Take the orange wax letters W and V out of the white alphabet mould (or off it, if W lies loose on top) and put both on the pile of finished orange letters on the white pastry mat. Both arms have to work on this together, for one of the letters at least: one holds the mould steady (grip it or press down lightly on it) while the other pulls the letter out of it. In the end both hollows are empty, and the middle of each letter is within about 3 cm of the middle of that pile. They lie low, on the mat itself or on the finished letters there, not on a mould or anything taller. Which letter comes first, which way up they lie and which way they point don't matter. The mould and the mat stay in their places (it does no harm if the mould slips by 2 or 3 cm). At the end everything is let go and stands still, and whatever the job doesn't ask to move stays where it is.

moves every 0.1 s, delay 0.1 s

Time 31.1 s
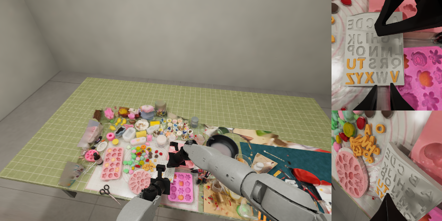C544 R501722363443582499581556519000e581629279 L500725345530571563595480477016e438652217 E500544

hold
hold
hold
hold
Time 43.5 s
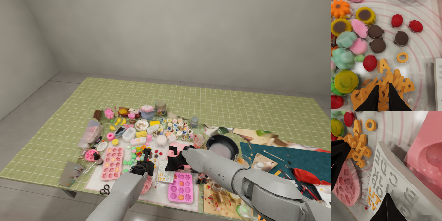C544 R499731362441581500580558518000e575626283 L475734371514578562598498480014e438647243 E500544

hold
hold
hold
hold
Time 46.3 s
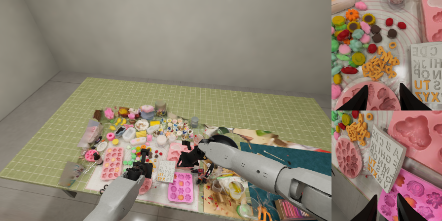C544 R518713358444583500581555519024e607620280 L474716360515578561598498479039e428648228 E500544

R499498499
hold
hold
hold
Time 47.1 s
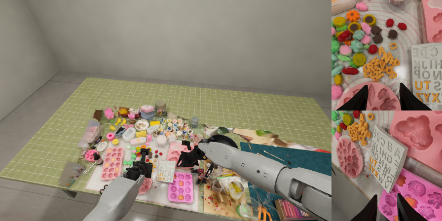C544 R517713358443582500581556519024e607620280 L474716360514578561598498479039e428648228 E500544

hold
hold
hold
hold
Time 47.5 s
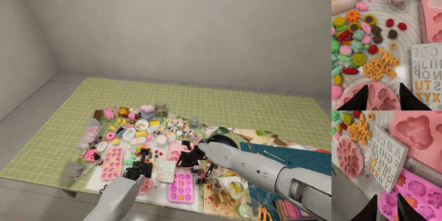C544 R517713358443582500581556519024e607620280 L474716360514578561598498479039e428648228 E500544

done
